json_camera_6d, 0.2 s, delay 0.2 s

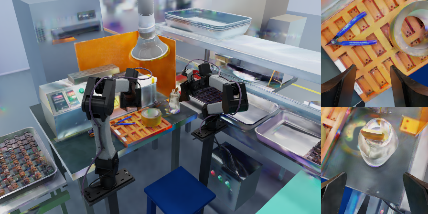R 137 -63 1455, -73 21 65, 53 -43 73, 87. L -147 8 1298, -1 28 96, 100 -2 2, 52. Camera 828, 0 -85 -52
{"right": {"position": [0.137, -0.063, 1.455], "rotation": [-0.433, -0.879, -0.202, 0.529, -0.429, 0.732], "gripper": 0.087}, "left": {"position": [-0.147, 0.008, 1.298], "rotation": [-0.026, -0.961, 0.275, 1.000, -0.021, 0.021], "gripper": 0.052}}

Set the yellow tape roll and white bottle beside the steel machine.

{"right": {"position": [0.135, -0.065, 1.454], "rotation": [-0.426, -0.877, -0.223, 0.519, -0.438, 0.734], "gripper": 0.087}, "left": {"position": [-0.103, 0.000, 1.347], "rotation": [0.034, -0.986, 0.165, 0.999, 0.027, -0.045], "gripper": 0.052}}
